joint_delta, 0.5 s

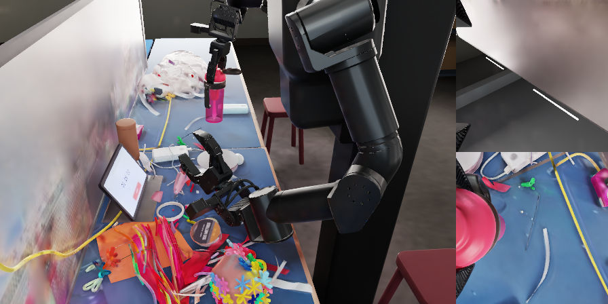R joints 66 -53 -68 -111 -120 72 -40, 185 -550 244, 16 -4 -99, -44 -90 -4, 79. L joints 17 20 -30 -90 85 10 -62, 287 -13 274, 56 -64 53, -40 35 84, 103. Camera 242 907 765, -7 -86 -50, -100 8 0

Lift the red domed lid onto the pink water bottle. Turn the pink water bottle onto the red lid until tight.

R465492643508641407573490 L496505492501502496501499
